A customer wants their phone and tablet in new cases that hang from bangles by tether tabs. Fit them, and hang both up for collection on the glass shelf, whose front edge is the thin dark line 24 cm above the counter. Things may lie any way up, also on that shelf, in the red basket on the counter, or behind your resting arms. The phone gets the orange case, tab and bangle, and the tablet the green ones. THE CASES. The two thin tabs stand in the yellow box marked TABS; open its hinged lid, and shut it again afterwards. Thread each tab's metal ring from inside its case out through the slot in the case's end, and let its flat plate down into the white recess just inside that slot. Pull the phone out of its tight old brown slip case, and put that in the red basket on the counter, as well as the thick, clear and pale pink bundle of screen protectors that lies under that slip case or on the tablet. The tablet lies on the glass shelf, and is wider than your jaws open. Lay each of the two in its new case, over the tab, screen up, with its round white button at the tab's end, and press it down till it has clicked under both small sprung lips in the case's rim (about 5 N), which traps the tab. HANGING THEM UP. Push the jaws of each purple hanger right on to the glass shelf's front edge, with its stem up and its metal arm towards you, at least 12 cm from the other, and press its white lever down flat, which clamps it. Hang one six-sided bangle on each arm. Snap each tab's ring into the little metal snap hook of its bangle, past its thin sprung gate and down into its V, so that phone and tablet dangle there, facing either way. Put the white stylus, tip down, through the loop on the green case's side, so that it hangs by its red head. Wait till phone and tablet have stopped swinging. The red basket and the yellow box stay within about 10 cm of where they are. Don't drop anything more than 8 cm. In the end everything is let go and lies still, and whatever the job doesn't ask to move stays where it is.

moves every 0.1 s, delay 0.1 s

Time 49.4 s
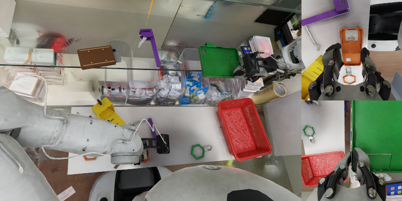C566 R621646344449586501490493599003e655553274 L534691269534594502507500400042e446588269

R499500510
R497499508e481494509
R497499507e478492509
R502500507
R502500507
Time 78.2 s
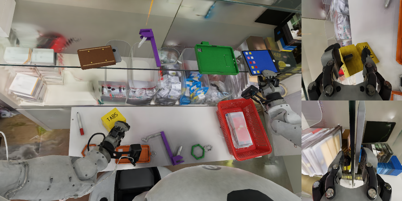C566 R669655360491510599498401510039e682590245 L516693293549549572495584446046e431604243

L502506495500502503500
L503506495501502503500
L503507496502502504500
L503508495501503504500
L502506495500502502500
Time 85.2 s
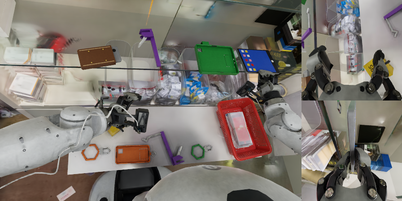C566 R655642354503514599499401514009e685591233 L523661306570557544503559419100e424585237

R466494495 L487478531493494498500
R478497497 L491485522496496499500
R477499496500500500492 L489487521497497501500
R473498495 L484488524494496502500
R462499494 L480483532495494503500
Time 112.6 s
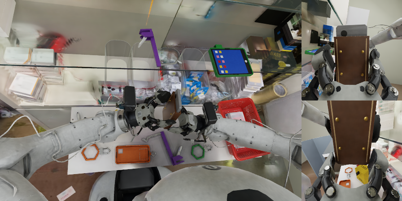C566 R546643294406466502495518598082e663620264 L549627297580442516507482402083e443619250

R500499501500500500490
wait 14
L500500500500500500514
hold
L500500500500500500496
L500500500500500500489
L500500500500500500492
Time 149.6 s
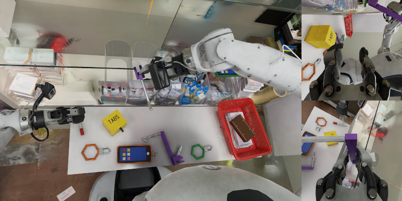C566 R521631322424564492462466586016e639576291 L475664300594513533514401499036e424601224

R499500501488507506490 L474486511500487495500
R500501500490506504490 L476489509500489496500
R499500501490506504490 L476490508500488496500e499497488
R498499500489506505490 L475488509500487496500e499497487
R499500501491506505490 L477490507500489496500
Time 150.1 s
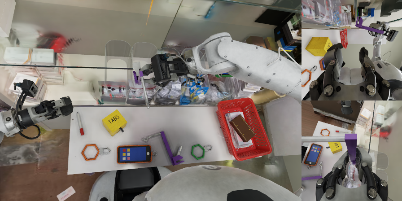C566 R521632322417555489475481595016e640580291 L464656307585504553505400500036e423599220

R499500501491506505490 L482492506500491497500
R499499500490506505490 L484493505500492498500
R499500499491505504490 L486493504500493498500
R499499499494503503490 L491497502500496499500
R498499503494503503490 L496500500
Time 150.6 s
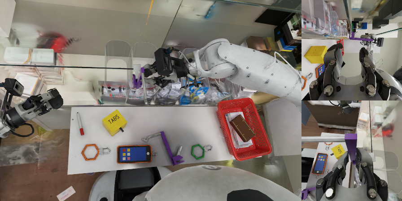C566 R521633322413548490485493599016e642583290 L458652310578500563500400500036e422597217

R497498507493504504490 L498501500
R498499507495504503490 L498501499
R498499504 L498501499
R498498505 L498501499
R498497506 L498501499
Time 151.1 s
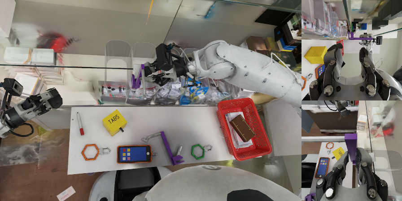C566 R520633325411544491489499599016e642585291 L457652310578500563500400500036e422597217

R498497506 L498501499e501504496
R498497505 Le501504495
R498497503
R499497500 L501502499
R499497499
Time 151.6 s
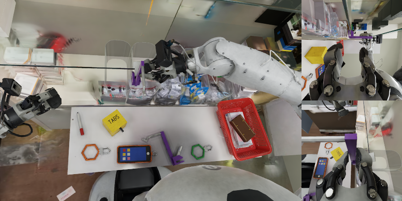C566 R520633327411544491490499599016e641585291 L457652310577500563500400500036e423597216

R499498499
R499498499
R499498499
R499497500
R499497500
R499498500
R499498500
R499498500
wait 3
R500499502499500500490
R499498504
R499498507499500500490
R499498507
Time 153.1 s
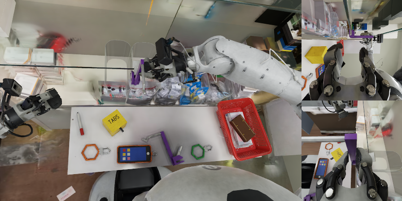C566 R519632328410543490489501599016e640585292 L457652310577500563500400500036e423597216

R500499507499501499490
R500500506
R499500506
R499500507
R500500504
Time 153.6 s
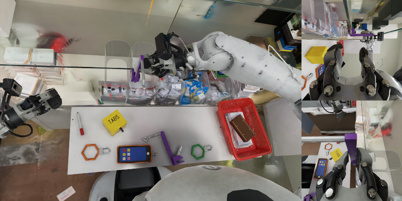C566 R519631331411544490490502599016e638585292 L457652310577500563500400500036e423597216

R500500505
R500500505
R499500507
R499500505
R500500507
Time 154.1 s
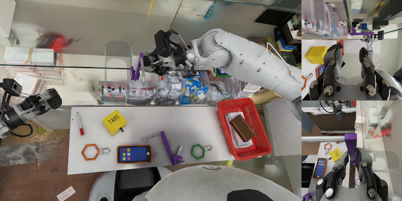C566 R519631333411544489489502599016e636585293 L457652310577500563500400500036e423597216

R500500509
R500500511
R501501510
R500500500500500500490
R500500500
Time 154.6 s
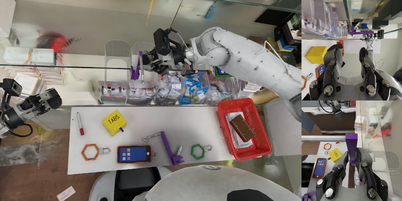C566 R518632334411544488488503599016e635586293 L457652310577500563500400500036e423597216

hold
R500500502
hold
hold
R501501500
R501502498501501500490
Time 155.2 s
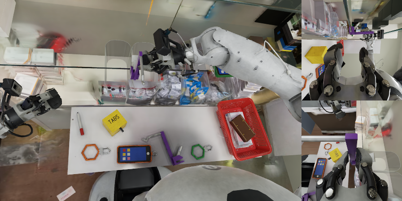C566 R518632334411543488488503599016e635586293 L457652310577500563500400500036e423597216

R502504497502502500490
R503505497
R503505496
R502504497
R501504498
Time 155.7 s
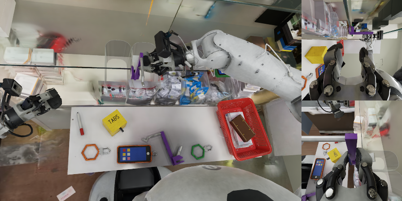C566 R519633334410543491490500599016e636586293 L457652310577500563500400500036e423597216

R501504498
R501504498
R501504498
R501504498
R501504498
R501503498
R501503498
R501503499
R500503499
R500503499
R501503499
R501503499
R501503499
R500503499
R500503499
R500501500
R500499502
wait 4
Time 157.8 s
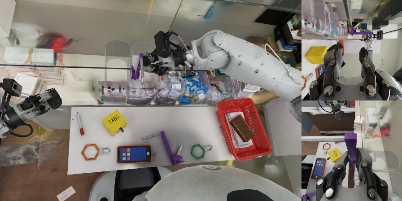C566 R519633334410543490489501599016e636586293 L457652310577500563500400500036e423597216

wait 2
R500499502
R500499503
R500499504
R499500506
R499500507
R499499505
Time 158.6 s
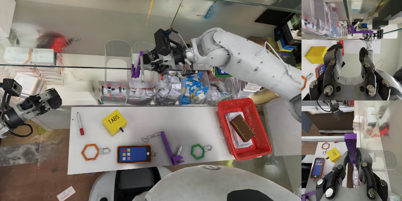C566 R519633336411544491490501599016e635586293 L457652310577500563500400500036e423597216

R498499505
R498499505
R498499504
R498500504
R498500505
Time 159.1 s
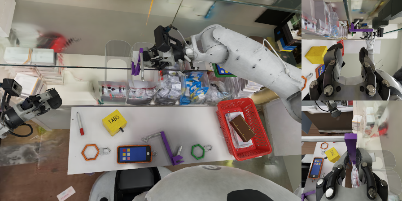C566 R519633339411544490490501599016e633586294 L457652310577500563500400500036e423597216

R498500504
R498500504
R498500505
R499500505
R499500505
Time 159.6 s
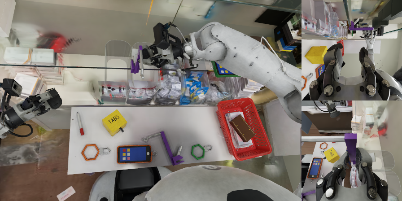C566 R518632341411544490489501599016e631587294 L457652310577500563500400500036e423597216

R499500507
R499500507
R499500506
R499500508
R499500508
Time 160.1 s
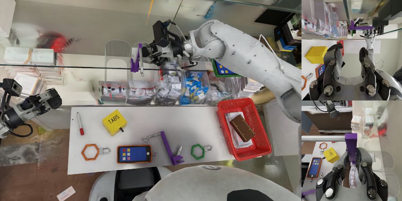C566 R518632342411544488488501599016e629587295 L457652310577500563500400500036e423597216

R500500500500500500490
hold
hold
hold
hold
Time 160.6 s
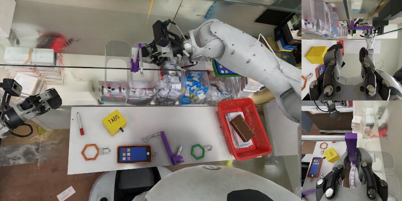C566 R518632342411544488487501599016e628587295 L457652310577500563500400500036e423597216

R500500501500500500518
R500500501500500500518
R498499501500500502540
R495499499500500504529
R492499498499501507540
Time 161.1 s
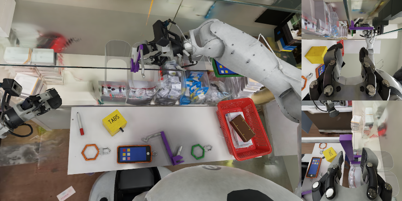C566 R518633343410543489488501599056e628588295 L457652310577500563500400500036e423597216

R489498498498501510527
R488499498498501511533
R488501499498501511520
R491504499499501509511
R494507500499501506500
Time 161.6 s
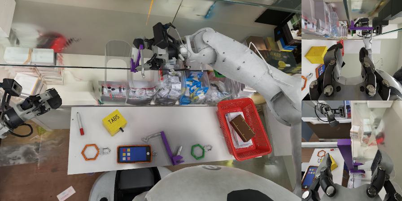C566 R513634343404527490489499599099e626595295 L457652310577500563500400500036e423597216

R496510502499500503500
R497512503
R497513505
R498513505
R499511503
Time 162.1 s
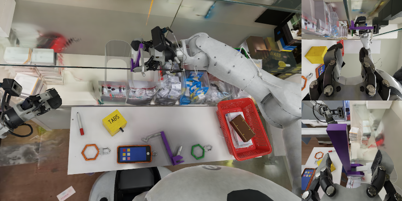C566 R512639345404525490489499599099e623599294 L457652310577500563500400500036e423597216

R500509501
R500509501
R500510501
R500509500
R500508499e496497501
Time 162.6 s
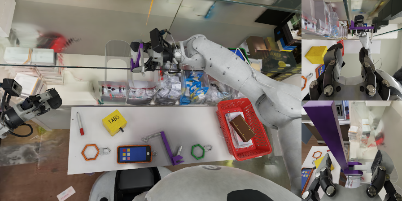C566 R511642346404525490490499599099e620601294 L457652310577500563500400500036e423597216

R500508499e496497501
R500508499
R500507499
R501507498
R501507498
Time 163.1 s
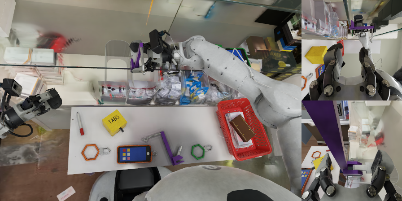C566 R511643346403524490490499599099e619600295 L457652310577500563500400500036e423597216

R501507498
R501507498
R501507498
R501507498
R501507497
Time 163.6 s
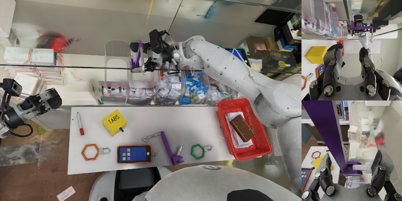C566 R511643347403524490490499599099e619600295 L457652310577500563500400500036e423597216

R502507497
R501507497
R501507497
R502507497
R502499497
R502491497
R509484499
R516477502
R527481502500501500492
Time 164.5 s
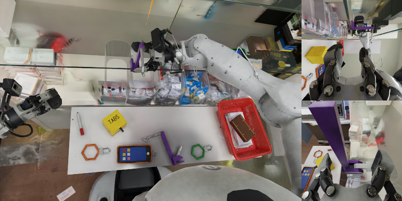C566 R515639346404526490490500599099e624597294 L457652310577500563500400500036e423597216

R533487500499502499492
R528501492496504494478
R520510484495506490483
R513516473493506487473
R511519471492507486481
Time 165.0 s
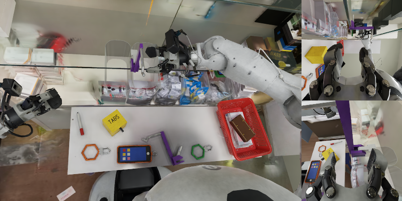C566 R527642342408539497500509600070e638591292 L457652310577500563500400500036e423597216

R505510480496504492489
R505511480496504492482
R507517477494507487483
R504511480495503492489
R505509482495504492500e507500497
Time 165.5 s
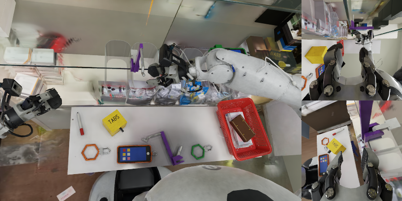C566 R530650331416555500512518598043e644586290 L457652310577500563500400500036e423597216

R511517481493508488500e508500497
R511518474491507487500
R513518477491507486500
R515517480492508486500
R515518479492508486500
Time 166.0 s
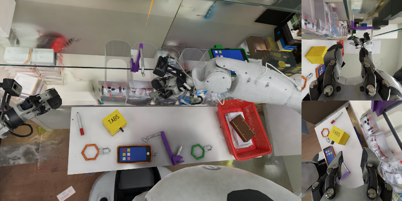C566 R538660322433574502533527590043e645584289 L457652310577500563500400500036e423597216

R515518479492507485500
R514518479492507486500
R514518479492508486500e495505502
R515520478491508486500e493507503
R512519477491508487500
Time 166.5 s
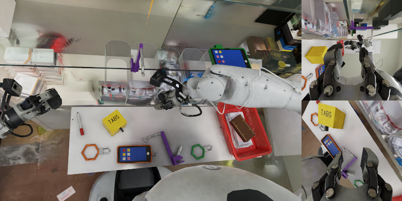C566 R547671312456590498554529579043e643584290 L457652310577500563500400500036e423597216

R513519478492509486500
R515521477491509486500
R515521476491508486500
R515522478492509486500
R514522478492509486500
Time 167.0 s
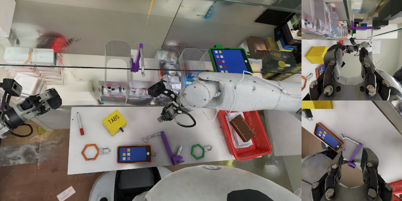C566 R554681301479597488574524563043e637586292 L457652310577500563500400500036e423597216

R515523477491509485500
R515523477491509485500e485519503
R514524477491509486500e485521502
R511523477491508488500
R507514485495505492500
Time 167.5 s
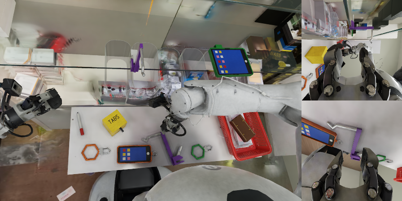C566 R562692290501596473588512547043e630593294 L457652310577500563500400500036e423597216

R507512488496504493500
R507512488495505493500
R507513487495505493500
R505511490497503494500
R503507493498502497500e490498501
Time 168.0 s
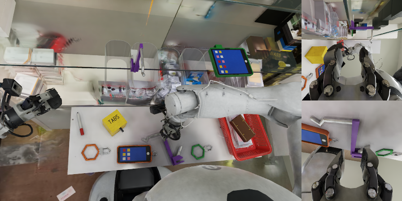C566 R566698284510593466592505539043e625597295 L457652310577500563500400500036e423597216

R502505494498502497500e491496502
R504504498499501497500
R502504497499501497500
R502505496499502497500
R502505495498502498500
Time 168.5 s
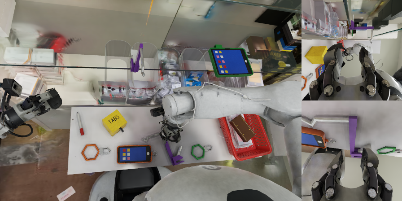C566 R567700282514592463593501536043e621597295 L457652310577500563500400500036e423597216

R503505495498502498500e492496501
R502504495499501498500e490494502
R501502500
hold
hold
